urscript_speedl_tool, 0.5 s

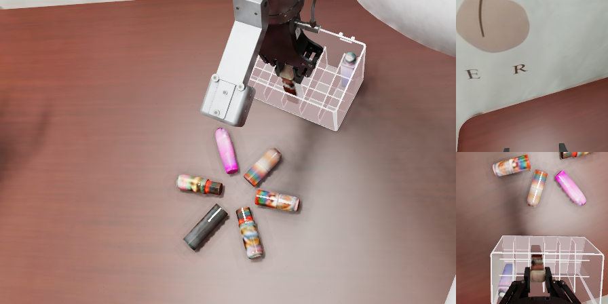R -53 606 336, 0 100 -1, -88 1 48, 19. L -499 542 367, 27 57 78, 94 4 -35, 70. Camera 707, -20 92 35, 98 22 0

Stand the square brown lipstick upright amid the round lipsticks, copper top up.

speedl(in_tool([-0.002, 0.000, -0.093, 0.00, -0.01, 0.00]), a=5) # right
rq_move(203) # right
speedl(in_tool([0.000, 0.000, 0.000, 0.00, 0.00, 0.00]), a=5) # left
rq_move(0) # left
